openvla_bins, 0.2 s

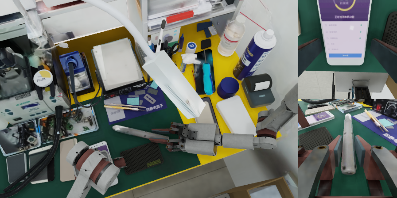R 22 116 798, -88 1 48, 23 -87 44, 22. L -134 226 769, 0 39 92, 94 -31 13, 78. Camera 808, 0 -39 -92

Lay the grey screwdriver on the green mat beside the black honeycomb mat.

128 129 128 128 128 128 30 128 128 129 128 128 128 254
